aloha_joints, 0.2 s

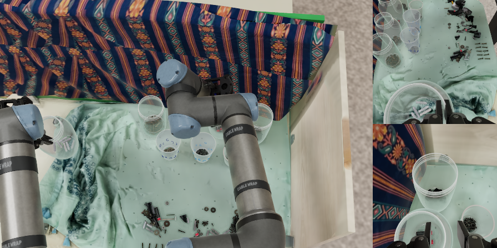R joints 100 -66 83 -104 -121 95, 628 -113 206, 5 -53 -85, -100 -10 0, 36. L joints 107 -87 85 -78 -120 110, 447 358 364, 0 -52 -85, -100 0 0, 7. Camera 72 -32 1459, 38 3 -92, 8 -100 0
[1.871, -1.523, 1.483, -1.353, -2.093, 1.914, 0.08, 1.753, -1.144, 1.446, -1.817, -2.120, 1.665, 0.41]

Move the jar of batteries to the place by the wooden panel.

[1.871, -1.523, 1.483, -1.353, -2.093, 1.914, 0.00, 1.753, -1.130, 1.476, -1.860, -2.120, 1.665, 0.35]
